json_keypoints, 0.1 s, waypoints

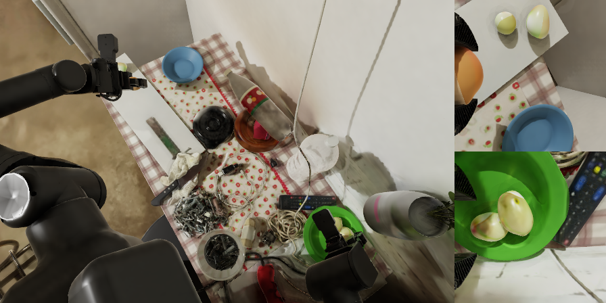R 490 -218 99, 43 -10 -90, 89 -11 44, 64. L 208 625 137, 28 30 -91, 83 -55 7, 57. Camera 194 23 1063, 15 22 -96, 82 -57 0
{"right": {"points": [438.4, -205.6, 206.3, 452.5, -212.9, 80.2, 527.1, -222.2, 116.8]}, "left": {"points": [174.4, 588.8, 246.0, 240.2, 603.5, 139.5, 176.0, 646.5, 133.9]}}

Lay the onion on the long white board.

{"right": {"points": [438.3, -205.6, 205.4, 452.4, -213.5, 79.4, 526.9, -222.6, 115.9]}, "left": {"points": [172.4, 629.0, 191.7, 220.4, 657.7, 83.9, 189.3, 678.1, 81.9]}}
